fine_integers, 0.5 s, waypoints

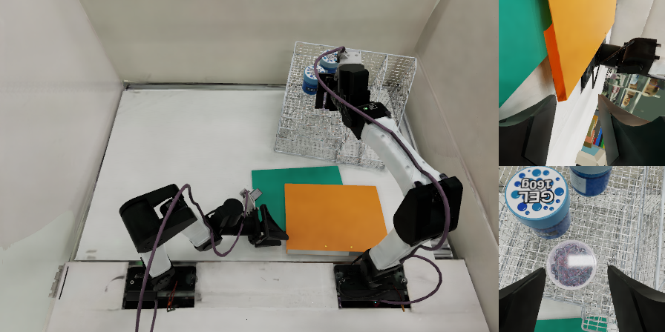R 477 -203 267, 90 2 -43, 2 -100 0, 68. L 106 -46 56, 10 -93 -34, 5 -34 94, 46. Camera -170 42 953, 51 0 -86, -1 -100 -1
47727,-20347,26702,-26500,-238,-16662,6796,10631,-4568,5575,19182,1128,654,4604

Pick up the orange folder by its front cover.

41377,-18926,29204,-26427,1761,-14536,6868,10971,-5169,5375,19178,1202,706,4570
